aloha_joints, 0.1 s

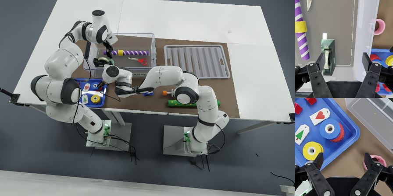R joints 41 38 35 -84 -40 140 40, 301 356 144, 23 41 -88, 79 -60 -7, 85. L joints -37 -12 21 -116 3 107 70, 498 316 251, 0 0 -100, -99 -10 0, 72. Camera -240 -4 1171, 39 2 -92, 7 -100 1
[-0.654, -0.203, 0.369, -2.029, 0.058, 1.861, 1.223, 0.82, 0.716, 0.658, 0.612, -1.461, -0.700, 2.435, 0.705, 0.96]

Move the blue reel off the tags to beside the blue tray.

[-0.650, -0.196, 0.367, -2.023, 0.056, 1.864, 1.225, 0.82, 0.895, 0.988, 0.575, -1.022, -0.755, 2.377, 0.463, 0.99]
